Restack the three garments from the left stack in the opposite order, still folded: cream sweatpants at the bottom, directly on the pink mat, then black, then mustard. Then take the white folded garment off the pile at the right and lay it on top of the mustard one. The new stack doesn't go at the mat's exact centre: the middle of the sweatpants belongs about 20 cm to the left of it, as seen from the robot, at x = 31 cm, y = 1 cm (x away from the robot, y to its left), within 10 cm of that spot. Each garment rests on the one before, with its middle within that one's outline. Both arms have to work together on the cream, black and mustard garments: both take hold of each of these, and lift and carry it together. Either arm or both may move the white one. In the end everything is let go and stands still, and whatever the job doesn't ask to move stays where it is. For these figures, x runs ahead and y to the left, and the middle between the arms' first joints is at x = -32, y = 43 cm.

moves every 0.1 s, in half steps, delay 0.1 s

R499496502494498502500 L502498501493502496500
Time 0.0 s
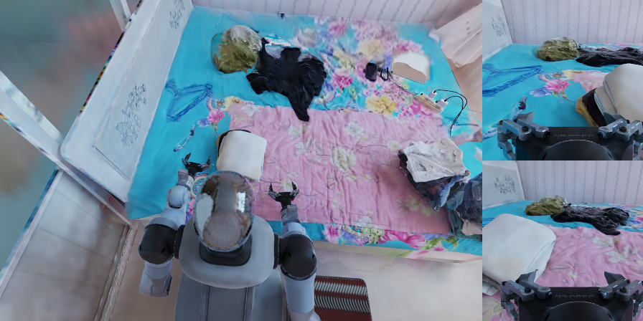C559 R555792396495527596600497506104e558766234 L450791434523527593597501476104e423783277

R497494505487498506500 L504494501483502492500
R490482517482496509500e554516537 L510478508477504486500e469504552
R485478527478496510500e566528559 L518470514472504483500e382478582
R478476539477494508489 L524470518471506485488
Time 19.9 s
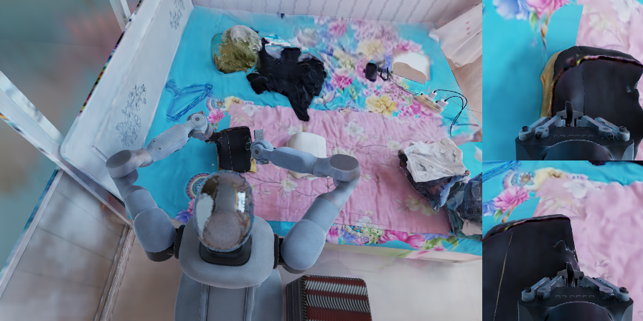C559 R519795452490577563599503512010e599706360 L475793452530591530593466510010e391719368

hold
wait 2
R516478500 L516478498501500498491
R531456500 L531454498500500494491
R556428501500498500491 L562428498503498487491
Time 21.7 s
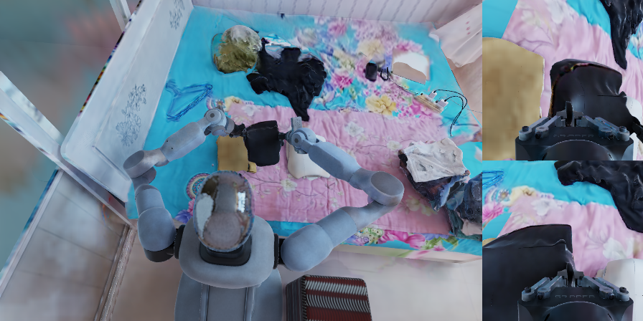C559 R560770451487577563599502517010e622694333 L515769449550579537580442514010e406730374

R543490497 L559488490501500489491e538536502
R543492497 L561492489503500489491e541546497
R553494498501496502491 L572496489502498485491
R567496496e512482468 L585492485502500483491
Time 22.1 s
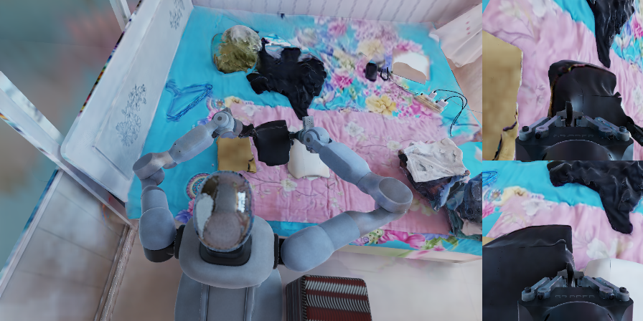C559 R570769450487577563598502518010e625692327 L525768448554575539577437514010e412734375

R543498497e505476482 L563494487501500487491
R543494498501496502491 L561498489501500487491
R553498498 L572502489502498485491
R569504495498498501491 L585504485502498485491
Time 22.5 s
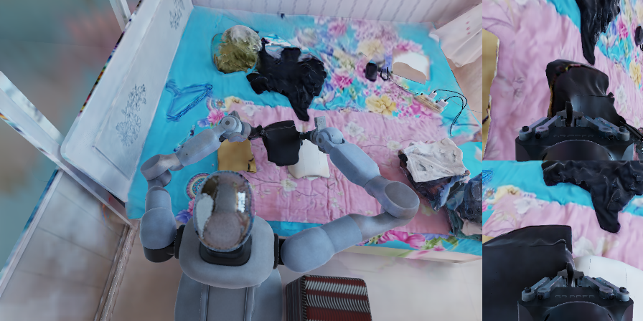C559 R585769450486576563598502520010e627690322 L539767447561568541569429514010e419739375

R541504497 L561506487499500490491
R539504498499496502491 L559508488501500489491
R549506499501494504491e501486489 L570510489503500489491
R567514496e501484489 L581516484501500489491
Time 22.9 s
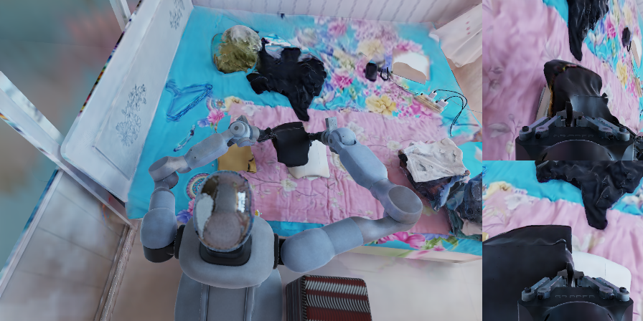C559 R594770449484577562597502522010e628690319 L550768446564563543565425514010e425742375

R547510497 L559512488500500492491
R539514500500498500491 L557518488500498494491
R546520500501494502491 L565526488
R559534494 L576532483499500496491
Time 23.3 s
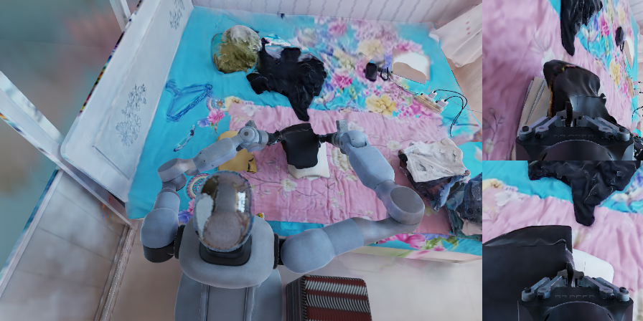C559 R607774449483577562597502524010e628689317 L563773445566560545561422514010e435745375

R543526497 L555522487
R531532498 L545532490
R527538501501496502491e495498518 L545540492499500498491e530498502
R532548495e493498521 L546546485e530496502
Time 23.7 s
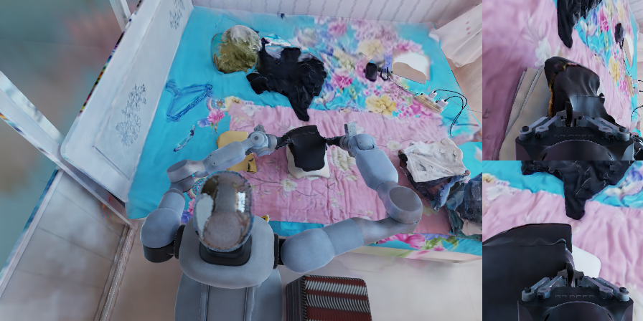C559 R616781448482577562597503525010e628690318 L573779444566559545560421515010e442746374

R529536498 L537536490500500500491
R513522501 L529518494
R504522499 L521518492
R499524498 L513522494e505494503
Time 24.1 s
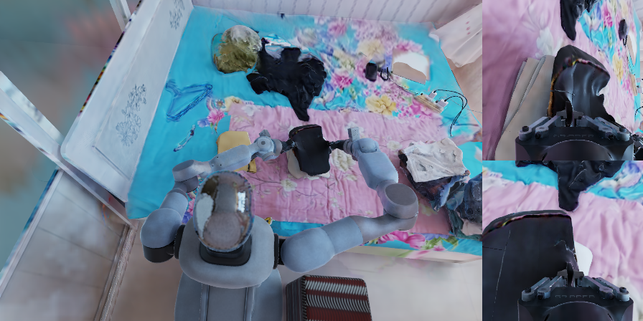C559 R622786448482577562597502525010e627691321 L577784443566559546560422515010e446745374

R498524499 L511522493e502490506
R496520499 L511516495
R498518499 L511514495
R498518499 L511514493
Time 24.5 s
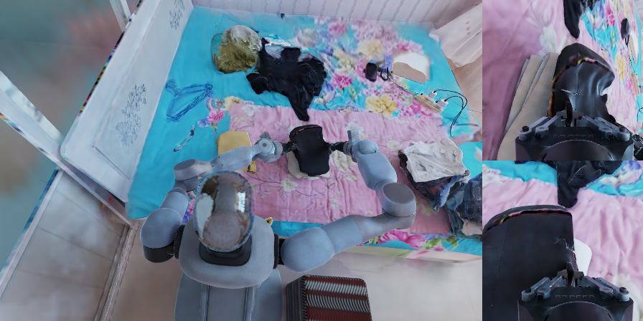C559 R622789448482576562597502525010e627692322 L578788443566559546560422515010e447745375

R499520498 L511516493
R499518498 L510516491e503492503
R499512498498498501528 L508510492499500498528e502490506
R499506496498498501528 L504504493500500500528
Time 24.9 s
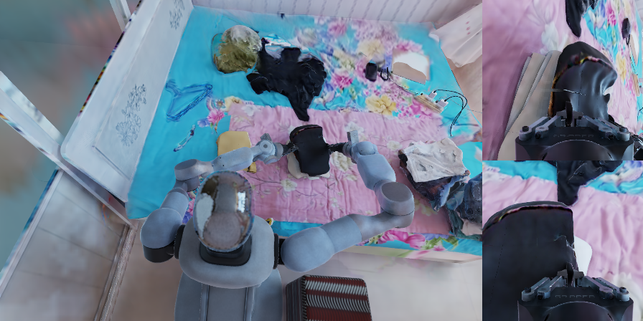C559 R623792448482577562597502526013e627692323 L579791443566559546560421515013e448744375

R497504497498498501523 L505500495500500500522
R493504498498498501507 L503500495500502500506
R493504498 L505500495
R491504498 L503500495
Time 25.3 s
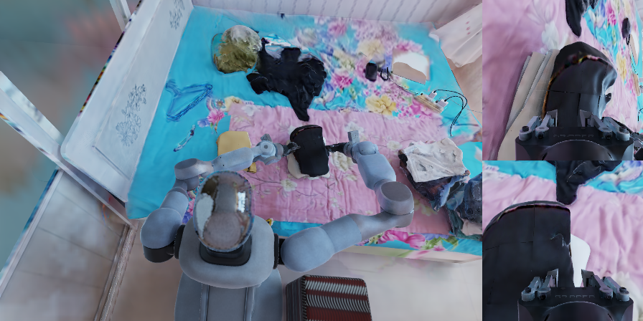C559 R623792448482577561597502526037e626693323 L579791442566559546560421515035e448744375

R493502498 L503500497
R494502500
hold
hold
